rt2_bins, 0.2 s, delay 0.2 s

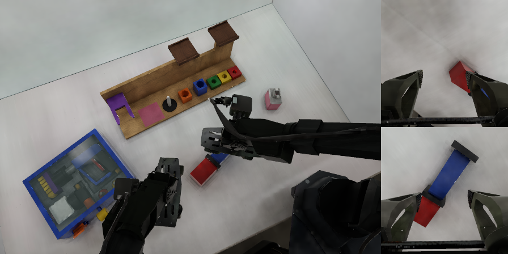R 262 -158 114, 14 -6 -99, -68 -74 -5, 68. L 236 19 113, 6 -15 -99, 82 -56 13, 68. Camera 153 15 763, 31 -17 -94, -51 -86 -1

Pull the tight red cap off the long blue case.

0 128 127 123 126 129 109 0 128 120 126 126 133 144 0
